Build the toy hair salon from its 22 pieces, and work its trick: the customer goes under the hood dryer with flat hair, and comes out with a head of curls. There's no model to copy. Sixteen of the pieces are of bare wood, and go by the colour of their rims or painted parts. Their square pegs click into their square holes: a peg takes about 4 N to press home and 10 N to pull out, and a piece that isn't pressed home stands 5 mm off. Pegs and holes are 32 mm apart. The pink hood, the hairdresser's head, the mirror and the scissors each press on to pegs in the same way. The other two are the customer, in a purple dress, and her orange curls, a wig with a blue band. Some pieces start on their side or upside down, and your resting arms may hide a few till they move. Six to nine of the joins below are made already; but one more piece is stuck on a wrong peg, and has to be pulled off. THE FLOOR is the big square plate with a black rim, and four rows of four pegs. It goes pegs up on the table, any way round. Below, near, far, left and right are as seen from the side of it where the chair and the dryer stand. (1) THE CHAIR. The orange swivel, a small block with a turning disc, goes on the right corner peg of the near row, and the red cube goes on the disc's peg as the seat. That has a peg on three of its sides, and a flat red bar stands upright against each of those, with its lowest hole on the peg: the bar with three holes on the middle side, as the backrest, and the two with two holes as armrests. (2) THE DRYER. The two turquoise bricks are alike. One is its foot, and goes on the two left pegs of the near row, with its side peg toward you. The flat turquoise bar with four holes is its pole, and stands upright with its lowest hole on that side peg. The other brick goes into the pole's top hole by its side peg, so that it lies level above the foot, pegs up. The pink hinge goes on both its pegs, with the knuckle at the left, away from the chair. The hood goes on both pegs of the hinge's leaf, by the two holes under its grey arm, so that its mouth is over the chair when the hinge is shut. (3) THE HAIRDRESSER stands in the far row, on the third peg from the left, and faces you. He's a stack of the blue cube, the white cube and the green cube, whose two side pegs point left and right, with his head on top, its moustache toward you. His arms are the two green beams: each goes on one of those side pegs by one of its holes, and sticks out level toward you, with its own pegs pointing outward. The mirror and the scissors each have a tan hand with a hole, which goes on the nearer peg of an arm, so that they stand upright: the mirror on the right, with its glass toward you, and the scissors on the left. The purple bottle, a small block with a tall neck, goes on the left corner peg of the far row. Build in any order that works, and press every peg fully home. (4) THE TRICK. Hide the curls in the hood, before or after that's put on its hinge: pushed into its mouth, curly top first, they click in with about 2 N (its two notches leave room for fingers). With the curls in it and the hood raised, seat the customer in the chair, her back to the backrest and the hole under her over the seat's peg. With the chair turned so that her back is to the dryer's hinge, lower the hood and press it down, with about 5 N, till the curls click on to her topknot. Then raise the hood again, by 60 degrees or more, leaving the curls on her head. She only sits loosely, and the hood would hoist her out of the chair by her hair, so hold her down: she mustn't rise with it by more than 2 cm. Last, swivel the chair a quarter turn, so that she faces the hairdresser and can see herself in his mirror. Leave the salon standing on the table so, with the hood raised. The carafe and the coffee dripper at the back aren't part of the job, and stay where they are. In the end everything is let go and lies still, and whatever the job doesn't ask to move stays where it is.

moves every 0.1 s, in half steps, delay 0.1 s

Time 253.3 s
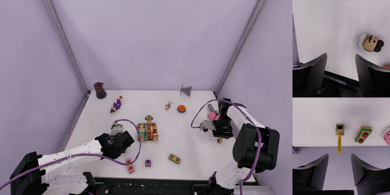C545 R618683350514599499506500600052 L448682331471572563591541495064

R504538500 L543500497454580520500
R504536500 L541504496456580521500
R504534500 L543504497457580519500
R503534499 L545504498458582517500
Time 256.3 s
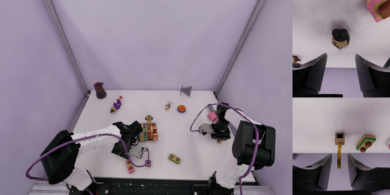C545 R619691350514599499506500600036 L460691335490599512465508407064

L527500497495502485500
L526500499496502486500
L526500499495502488500
L525500501495502488500
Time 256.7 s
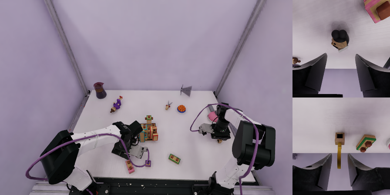C545 R619691350514599499506500600036 L461691335491599511465508407064

L525500501495502488500
L524500498495502488500
L523502497495502488500
L523502497495502488500
L523502497495502488500
L523502497495502488500
L523502497495502488500
L520502498496502491500
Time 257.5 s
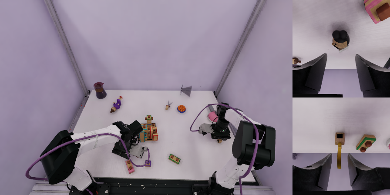C545 R619691350514599499506500600036 L461691335493599511465508407064

L516500500498502492500
L512498503
L508500502
L507498504
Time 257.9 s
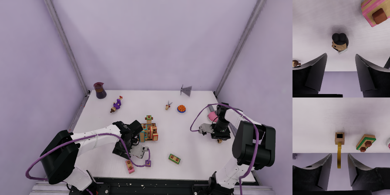C545 R619691350514599499506500600036 L463692334495599509465507407064

L507498504
L507498504
R500500500500500500465 L505514503500500500500
R500500500500500500465 L505528503499498502500
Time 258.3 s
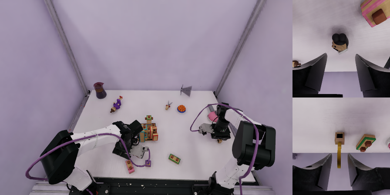C545 R619691350514599499506500600029 L463692334496600509465507407064

R500500500500500500478 L505540503
R500500500500500500495 L503546502498498503500
R500500500500500500495 L500542500
R500500500500500500495 L498536499
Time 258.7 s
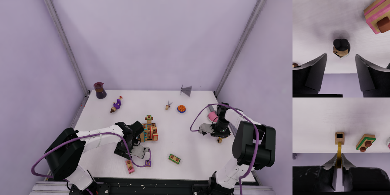C545 R619691350514599499506500600006 L464696335495600508465506407064

L497532498
L497530498
L495528497
L495528497
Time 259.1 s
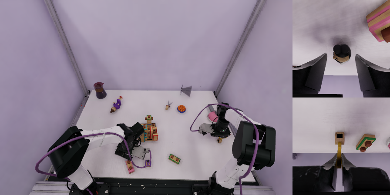C545 R619691350514599499506500600006 L464699335495600508465506407064

L492528498
L492524498
L493520496
L493514496
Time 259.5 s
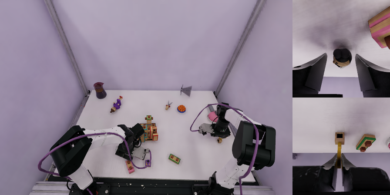C545 R619691350514599499506500600006 L464701335495600508465506406064

L491512495
L490512494
L490512494
L491512492
L489512491
L489512491
L488512493
L490512494
L490512494
L491512492
L490512494
L490512494
L490512494
L491512492
L491510492
L490510494
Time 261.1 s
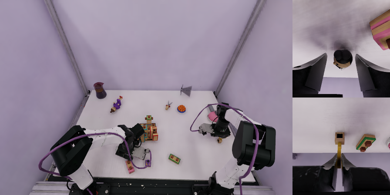C545 R619691350514599499506500600006 L465702336495600508465506406064

L491508495
L491508495
L491506495
L493506496
L493506496
L493506496
L493506496
L493506496499498502460
L493506496499498502460
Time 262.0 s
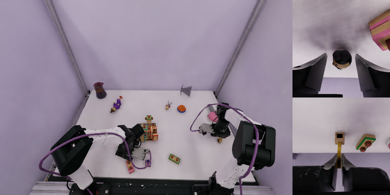C545 R619691350514599499506500600006 L464702335495600508465506406059

L493506496499498502460
L495504497501498503460
L495504497501498503460
L495504497501498503460
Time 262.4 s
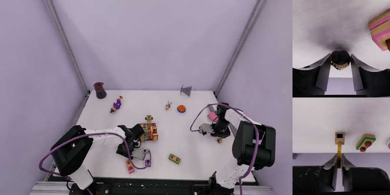C545 R619691350514599499506500600006 L464702335495600508465506406043

L495504497
L495504497
L495504497
L495504497
L496504495
L496504495
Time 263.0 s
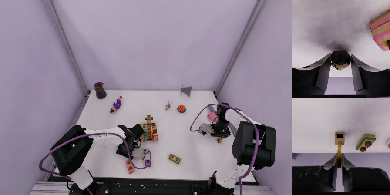C545 R619691350514599499506500600006 L464703335495599509466506406043

L496504495
L496504495
L496504495
R499486502 L494488494
R499472502 L492472491498500499490
R490466506501516503495 L485446494506494497490
R482462511501530503495 L479422500513488494490
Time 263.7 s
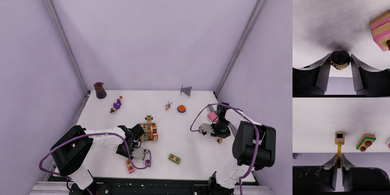C545 R619690349514599499507500600006 L464702335494599509466506406043

R473464519501550505495 L479400520531472483490
R460476518499562506495 L480394539542460478490
R449490517493570508495 L480396555550448473490
R443500511490576510495 L480400562554444471490
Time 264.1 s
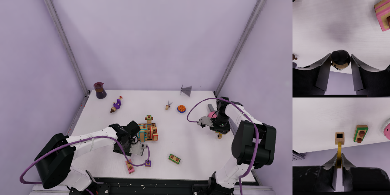C545 R617683354515599501526495596006 L461691337500598521479520404043

R438502508489576507495 L483410566556442467490
R438500508492574507495 L489414572560440463490
R436506507492568507495 L494426575565440459490
R436512507493564505495 L492440574564440456490
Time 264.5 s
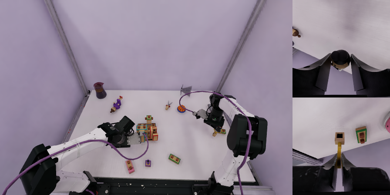C545 R610683357512599496556497583006 L458681344504590543508542410043

R439520509493558505495 L493452572565442455490
R441524510494554503495 L495454578567442451490
R445524512494548503495 L498454580570442446490
R449522512495544501495 L499454582572442442490
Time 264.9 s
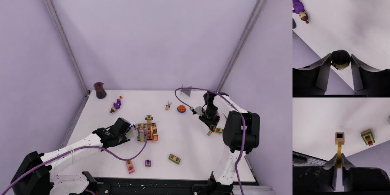C545 R603685359510599492575497566006 L455680350503577563537558427043

R456520512495538501495 L501452583574442439490
R460518509495532501495 L502448584576444435490
R471514506495522501495 L502444584577444434490
R477510503496514502495 L501444583578446432490
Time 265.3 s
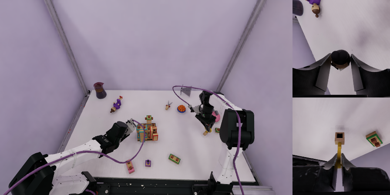C545 R598687361510599491585497553006 L453683356499559581564563455043

R483508502495508504495 L499446582577446431490
R485506503495504504495 L496444579578448429490
R487506502494504503495 L496438579577450427490
R487506502494502503495 L495434578578450425490
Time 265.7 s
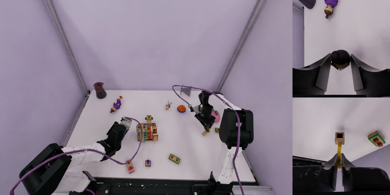C545 R597687361509599491587496550006 L452686364490539592584553487043

R487506502494502503495 L490436577575452426490
R487508502494502503495 L489440575574454427490
R487508502494502503495 L481448577566456434490
R487508502494502503495 L479454580559458437490
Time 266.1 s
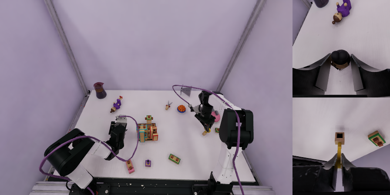C545 R597687361509599491587497549006 L450688372478521595594530515043

R489508503 L477456588545462450490
R489508503 L479460592533466459490
R489508503 L483474578521474471490
R488504500 L485494563512478479490
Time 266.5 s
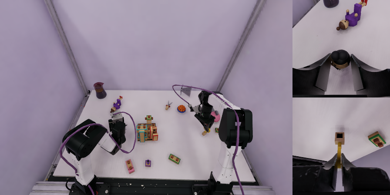C545 R597687361509599490587497549006 L447689383464513592593509535043

R490502501 L490514538504486489490
R490504501 L493522524504490493490
R490504501 L497504517507494495490
R491504499 L498484520513494494490
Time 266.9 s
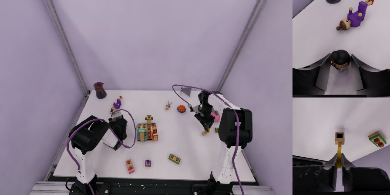C545 R597687361509599489587498549006 L445694387460517590592506540043

R490504501 L500470521514494492490
R492504502 L500470521513496494490
R493504500 L500470521513496494490
R490504501 L501470519512496495490
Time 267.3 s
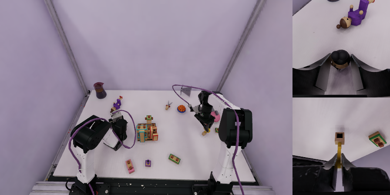C545 R597687361509599489587498549006 L445695387459517590591505540043

R490504501 L501470519512496495490
R493504500 L501470519512496495490
R492504502 L501470519512496495490
R493504500 L501470519512496495490
R493504500 L499472518512496495490
R493504500 L499478513509496496490
R493504500 L498484508506498497490
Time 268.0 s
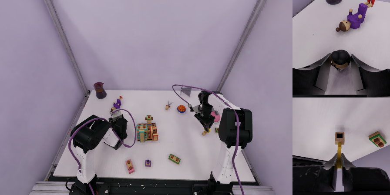C545 R597687361509599489587498549006 L445693388459515590591503541043

R490504501 L500488504
R493504500 L500490504
R493504500 L500490504
R496502500 L500490504
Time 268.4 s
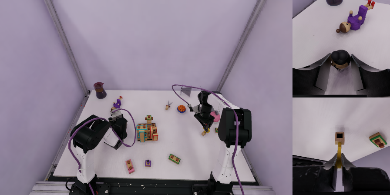C545 R596688361508599488587498549006 L445693389458514590591503542043

R496502500 L501490503
L502490504
L501490503
L502490504
L502490504
L502490504
L502490504
L502490504
L501490503
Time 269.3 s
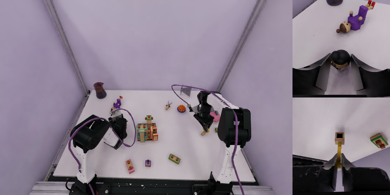C545 R596688361508599488587499549006 L445693389458514590591503542043

L501492503
L501494503
L502494501
L500494500
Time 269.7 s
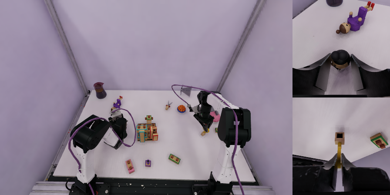C545 R596688361508599488587499549006 L445692389458514590591502542043

L500494500
L500496500
R502506501 L500502500502498501490
R502512501 L503506499502496504490
R500516500 L501510498501496505490
R502520501 L504518498499498506490
R502522501 L503522495497500505490
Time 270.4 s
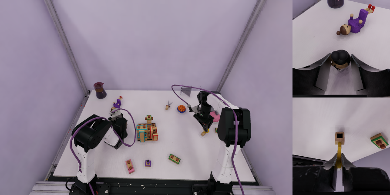C545 R596688361508599487587499549006 L445692390456512589590500544043

R502524501 L505520496
R501526498 L506518497
R501522498 L507514495
R501520498 L507510495
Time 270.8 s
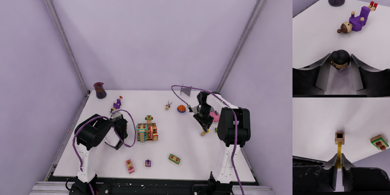C545 R596690361508599487587499549006 L444694389456512589589501545043

R501516498 L506508497
R501516498 L506510497
R501514498 L507510495495502504490
R502514497 L507510495495502504490
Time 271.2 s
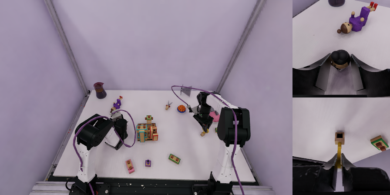C545 R596690362508599488587499549006 L444694390455511589589500545043

R502514497 L507510495495502504490
R502514497 L507510495495502504490
R501514498 L507512495495502504490
R502514497 L507512495495502504490
R501512498 L506512494495502504490
R501510498 L506512494494502506490
R501508498 L506512494494502506490
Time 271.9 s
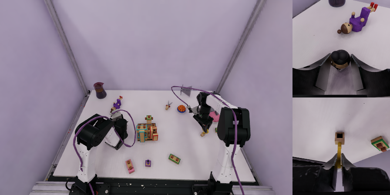C545 R596691362508599488587499549006 L444694390455511589589500545043

R501508498 L507512495495502504490
R501508498 L507512495495502504490
R501508498 L507512495495502504490
R501508498 L506512494495502504490
R501508498 L506512494494502506490
R501506498 L505512496495502504490
R501506498 L505510496495502504490
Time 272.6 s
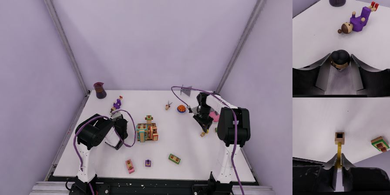C545 R596691361508599488587499549006 L444694390454511588589500546043

R501506498 L505508496495504504490
R501506498 L505508496495504504490
R501506498 L505508496495502504490
R501506498 L506508497495504504490
R501506498 L506508497495504504490
R503498499 L505510496495502504490
R504490500501500498495 L505512496495504504490
R504490500501500498540 L505512496495504504490
R504490500501500498540 L505512496495502504490
R504490500501500498539 L506510497495504504490
R503490502501500498508 L506508497496504502490
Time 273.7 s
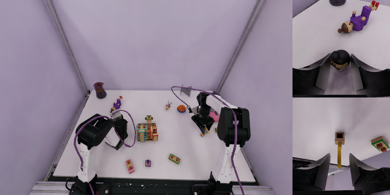C545 R596691361508599488587499549045 L444695389454511588589501546043

R504490500 L506508497
R504490500 L506508497
R504490500 L506508497
R504490500 L506508497
R503490502 L506508497496504502533
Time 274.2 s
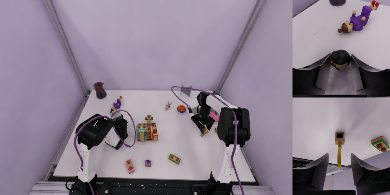C545 R596691361508599488587499549050 L444695389454511588589501546043

R503490502 L506506497496502502533
R502490501 L504506498496502502531
R502490501 L504506498
R501476503 L504488493499502502500
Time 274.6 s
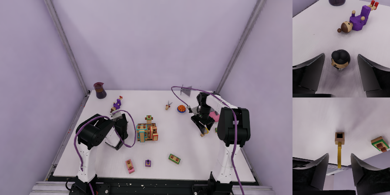C545 R596691361508599488587499549050 L444695389455511588589501545075

R500462504 L505468487503500499500
R495434509504500500500 L502452476493512505500
R490412510507500504500 L498438467485522510500
R473416507523502520500 L489434459471540518500
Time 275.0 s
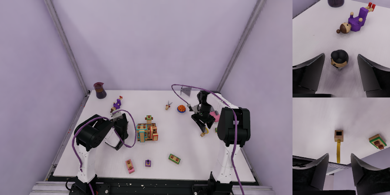C545 R596687363508599489587499549050 L445691388457511590590501543075

R456426505537502535500 L487446458460554525500
R435440504553500549500 L482474455448566530500
R424452516565498556500 L486496453442574533500
R410468532570492559506 L496520451437582533500
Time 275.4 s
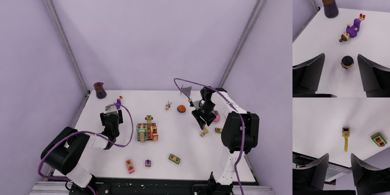C545 R589678361494600502588504548050 L442675384474516595596509525075

R401476547574488561506 L506536450435588532500
R391480557574482563506 L514540455440594523500
R385476563575478566500 L520532461448598514500
R379470566575474566500 L528528463460600502500
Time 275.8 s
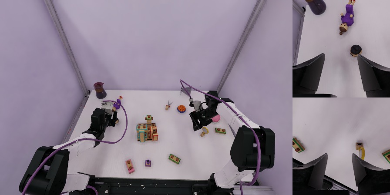C545 R577678361468591527584513553056 L437675381502537593596524488075

R374464566577470567500 L533526463467600493500
R373456561574464563500 L545540478473592482500
R377450558573460562500 L555558492473584475500
R386442554569458556500 L562574508472560477500
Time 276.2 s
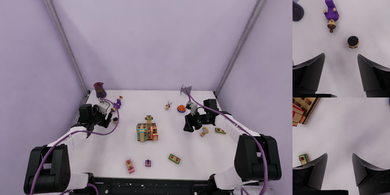C545 R562681364442569543573521565057 L436677381535550579585518450075

R391440548567458552500 L562574520473538480500
R401444540562458545500 L555560525479520488500
R408456532557458542500 L548550530484512491500
R419462525551460536500 L543542525491508492500
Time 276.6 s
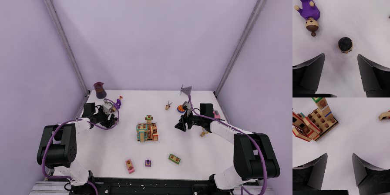C545 R548678369422544545557517581057 L441690385551558564576505436075

R425462522548464530500 L532536525494504494500
R435460516543468525500 L525528521
R442462513541472521500 L519520520
R452468507536476518500 L514506515
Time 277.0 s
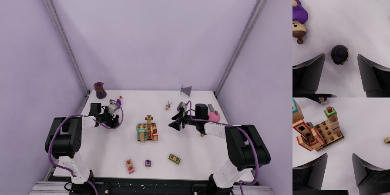C545 R538677372412527539543510590057 L446698388553560560574501433075

R461476503530478515500 L509498512
R472478500524484511500 L508494507
R482478499518488508500 L509494505
R488480497515492506500 L508496502
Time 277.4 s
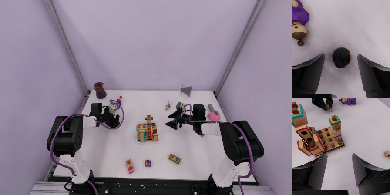C545 R534676374408519535536503593057 L447699389553559561575502434075

R490484494510492506500 L506498501
R491488495509492505500 L507498500
R492492493507492504500 L507498500
R492492493507494504500 L509498501
